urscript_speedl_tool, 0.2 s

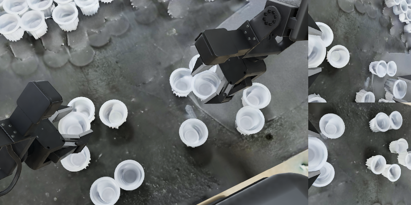R 100 641 244, -49 85 -18, -37 -2 93, 53. L -147 643 166, 47 76 45, 68 1 -74, 53. Camera 753, 0 95 31, 100 0 0

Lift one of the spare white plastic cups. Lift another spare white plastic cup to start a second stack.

speedl(in_tool([-0.022, 0.008, -0.012, 0.18, -0.10, -0.30]), a=5) # right
rq_move(154) # right
speedl(in_tool([-0.009, -0.008, -0.007, -0.26, -0.10, 0.24]), a=5) # left
rq_move(153) # left
